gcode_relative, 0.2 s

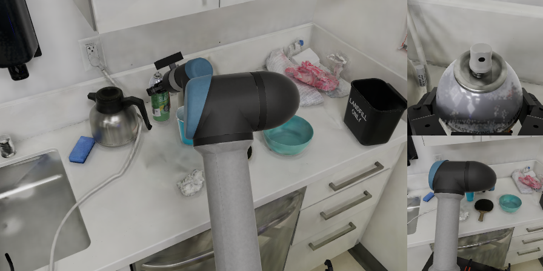R 797 364 152, 60 50 -62, 64 -77 0, 62. Camera -329 219 922, 75 -1 -66, -1 -100 0

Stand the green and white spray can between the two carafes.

G91 G1 X0.1 Y-0.4 Z-18.5 A0.0 B0.0 C0.0 S22.2
